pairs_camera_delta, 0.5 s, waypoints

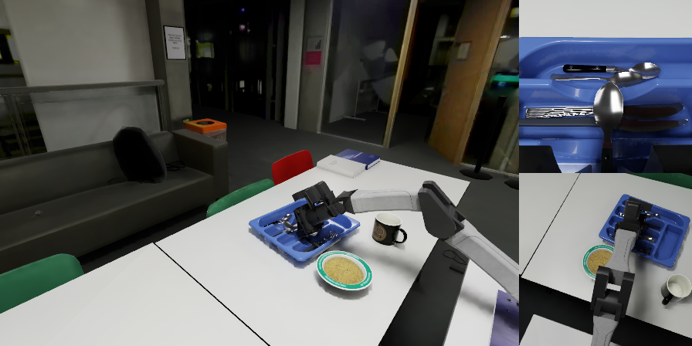R 160 228 1030, -48 39 79, 77 -25 59, 26. Camera 637, 2 -92 -39

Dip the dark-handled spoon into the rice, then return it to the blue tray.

position x=+6 y=-81 z=-39 rotation rx=+3.9 ry=-2.3 rz=+4.7 grip=+48
